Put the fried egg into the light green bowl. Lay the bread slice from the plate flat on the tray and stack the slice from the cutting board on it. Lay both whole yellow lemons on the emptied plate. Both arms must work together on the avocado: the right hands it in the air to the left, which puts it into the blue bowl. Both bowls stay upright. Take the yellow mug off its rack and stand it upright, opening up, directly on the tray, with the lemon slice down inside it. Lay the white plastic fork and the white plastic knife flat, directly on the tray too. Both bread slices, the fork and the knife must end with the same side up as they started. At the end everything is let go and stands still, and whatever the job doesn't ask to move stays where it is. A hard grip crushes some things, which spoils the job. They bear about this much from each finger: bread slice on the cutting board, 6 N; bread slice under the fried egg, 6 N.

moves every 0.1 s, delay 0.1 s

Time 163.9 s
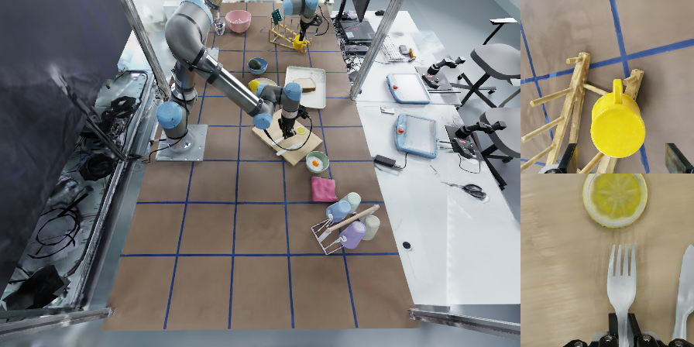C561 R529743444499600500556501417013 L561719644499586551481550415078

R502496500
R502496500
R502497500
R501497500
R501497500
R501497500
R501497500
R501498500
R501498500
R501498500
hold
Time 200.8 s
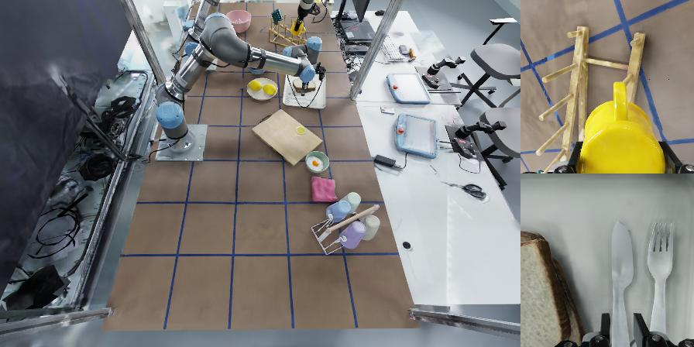C561 R560744530499600500488500401025 L552709652487591540465534413067

L438497480470510532490
L433489476467509532490
L430480472464508532490
L428471468462507531490
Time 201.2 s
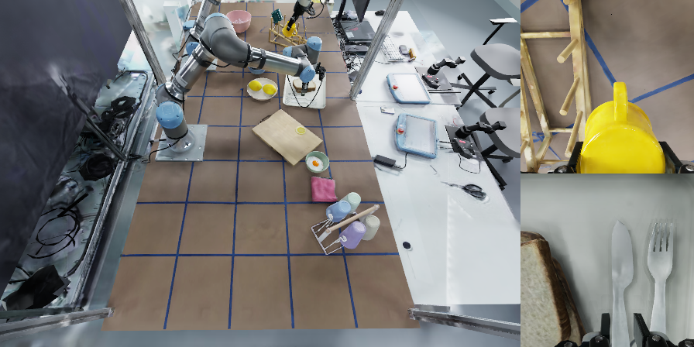C561 R560744530499600500488500401025 L538709648465592520453502412067

L428461465461505529490
L430453463460503528490
L434445462460501525490
L440439462460499523490
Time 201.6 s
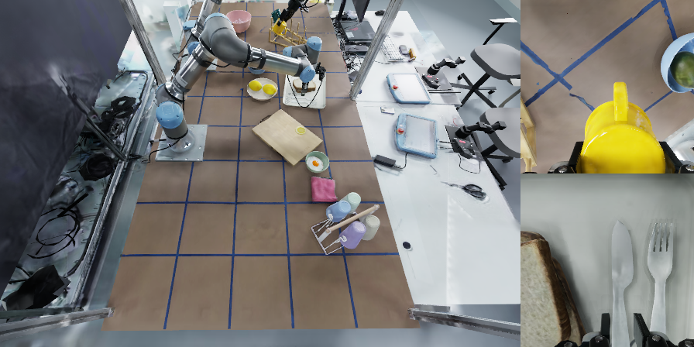C561 R560744530499600500488500401025 L521700640444583494453462420067

L447436463462497521490
L454435465464496518490
L461437468467494516490
L468441472471494513490
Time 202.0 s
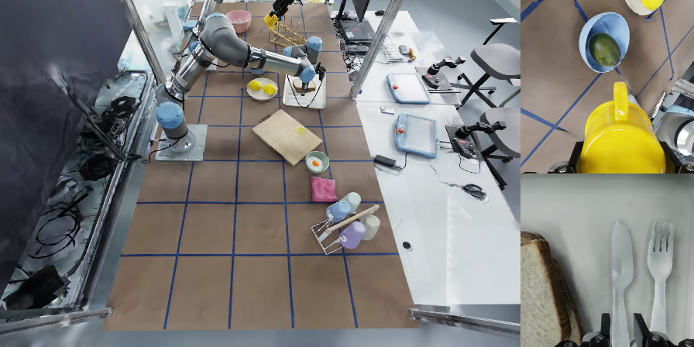C561 R560744530499600500488500401025 L507685631431566469463432437067

L475448476476494511490
L482457481481494508490
L488468486486496506490
L493480492491497504490
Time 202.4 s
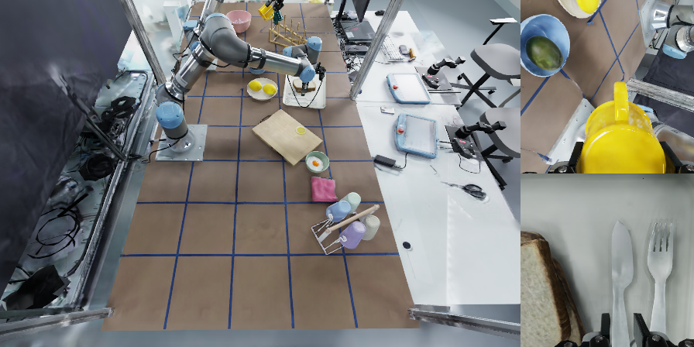C561 R560744530499600500488500401025 L501672625428551453473417452067

L496489495495498502490
L498495498497499501490
hold
hold
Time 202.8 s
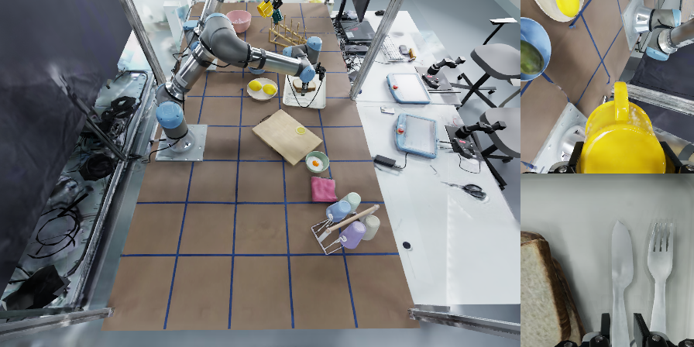C561 R560744530499600500488500401025 L499668623427547449475414456067

hold
L498502498497499501490
L492504492490496504490
L484507483479491508490
L477508474467484512490
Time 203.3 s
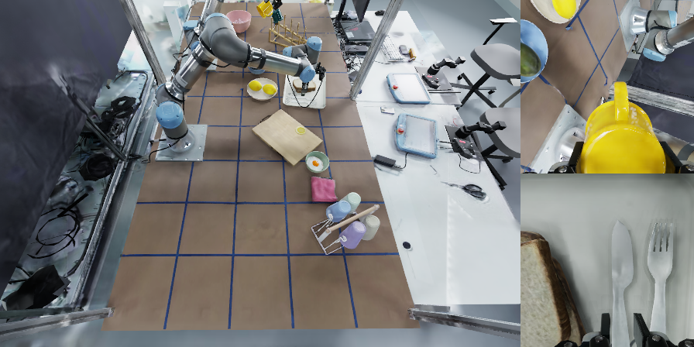C561 R560744530499600500488500401025 L499668622428544447477412459067

L473506466456476514490
L475503460449467515490
L481501459446458514490
L490500462448450514490
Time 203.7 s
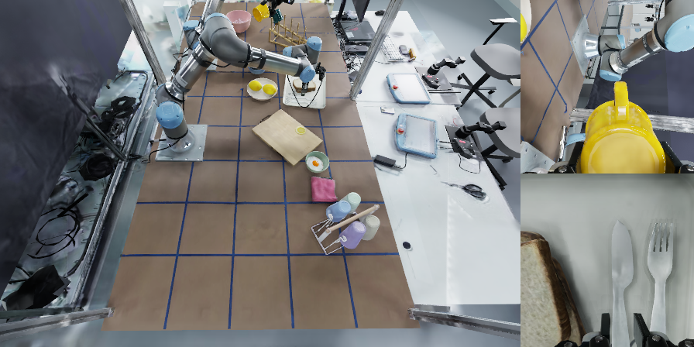C561 R560744530499600500488500401025 L493670615436515425492401488067

L500501467453445514490
L507504475461444513490
L512508482469447513490
L512511488478454512490
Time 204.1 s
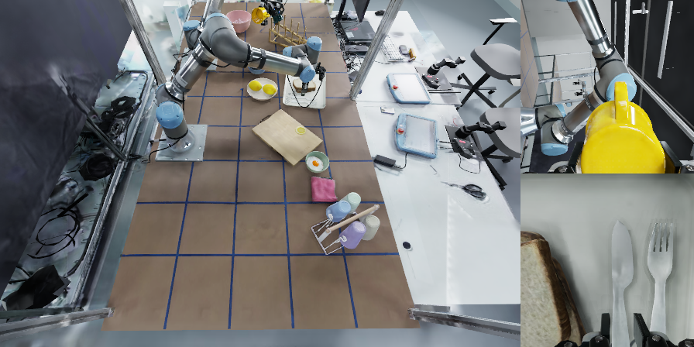C561 R560744530499600500488500401025 L491670606474474407499404528067

L510510492486465510490
L507508496492477507490
L504505497496487504490
L502503499498494502490
